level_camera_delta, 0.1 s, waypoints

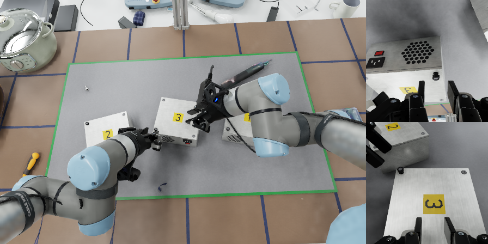R -5 708 333, -66 74 12, 18 0 98, 32. L -131 687 271, 24 79 56, -94 4 35, 32. Camera 815, -4 91 41, 100 4 0

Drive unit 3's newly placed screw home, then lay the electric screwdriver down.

R499493501500500500501 L499496498500500500499
